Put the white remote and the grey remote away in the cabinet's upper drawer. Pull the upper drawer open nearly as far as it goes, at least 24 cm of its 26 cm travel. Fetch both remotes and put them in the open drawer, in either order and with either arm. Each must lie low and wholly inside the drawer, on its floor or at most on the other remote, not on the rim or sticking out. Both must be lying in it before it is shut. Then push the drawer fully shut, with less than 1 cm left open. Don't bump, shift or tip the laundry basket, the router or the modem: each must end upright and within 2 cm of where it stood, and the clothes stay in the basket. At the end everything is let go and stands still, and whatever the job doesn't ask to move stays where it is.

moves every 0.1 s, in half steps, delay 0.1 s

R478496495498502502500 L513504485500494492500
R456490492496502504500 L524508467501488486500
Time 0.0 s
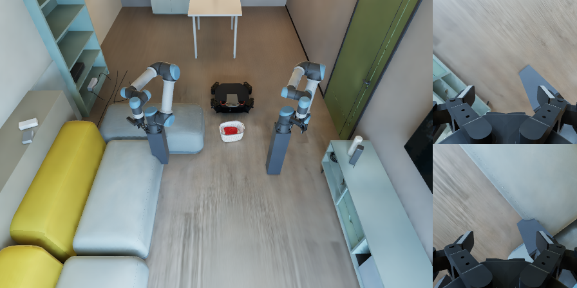C548 R353886632499600501425499566085 L653887634501600500426500567085

R415482482494506506500 L549516436501478472500
R381474476492508510500 L570524411502468460500
R341466468487510513500 L596532382501460446500
R311462465487512515500 L615540361501454436500
R289458464485514517500 L631546346497452428500
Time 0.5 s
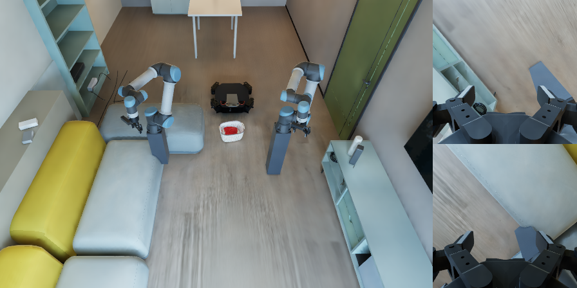C548 R340883629495600497427499568085 L660889624516599502419512558085

R277456463485516517500 L642550337496452424500
R269456469485518517500 L650554331494454420500
R267458473485518517500 L654558327492458418500
R265458481485518519500 L656564327488462415500
R262460487485518519500 L656570325486466415500
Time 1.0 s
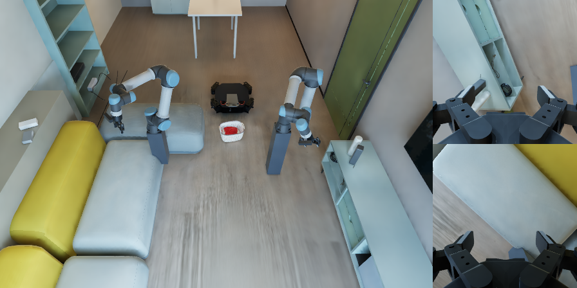C548 R307876623486598490433498574085 L681896599552585508419546536085

R262462495485520519500 L654580325484474415500
R262464501485520517500 L652588327482478415500
R261468509485522517500 L648600329480486417500
R263470515487522517500 L644610333480492419500
R263472525487524517500 L640624338480500423500
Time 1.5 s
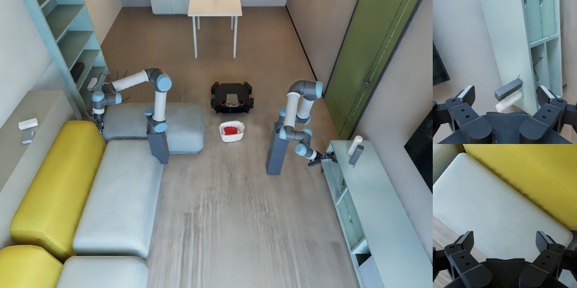C548 R272870622475595484441498581085 L704908572583555511444580520085

R262474531489524518500 L634634342479506427500
R264478541489524518500 L627650350479514431500
R266480547489524518500 L621662358479518435500
R267482555491526518500 L610676369481524439500
R269484561491526516500 L604688379481528443500
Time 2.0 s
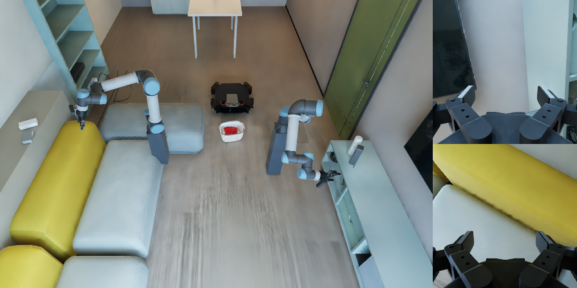C548 R236866627464591482451498587085 L724928548598521504478597511085

R270488569491528516500 L593702394482534449500
R272490575491528516500 L587712404484538455500
R274492583493528516500 L576722421486542461500
R276494590493528516500 L569730433488544467500
R277496596493530514500 L558738451489546473500
